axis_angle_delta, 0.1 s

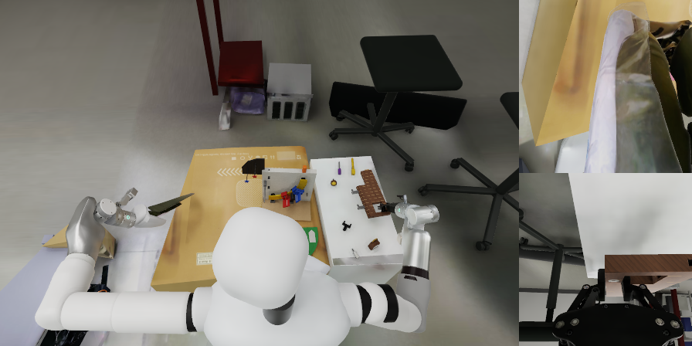R 453 -498 77, 58 5 -81, -11 99 -2, 18. L 384 417 113, 19 -48 -86, 19 -84 51, 70. Camera -160 33 1250, 56 -1 -83, -4 -100 -1

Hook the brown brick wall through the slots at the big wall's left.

right position: -0.2 1.3 2.0; rotation: -0.59 -0.20 0.78 9.6; gripper: 0.0
left position: 0.0 0.0 0.0; rotation: -0.41 0.22 0.89 0.1
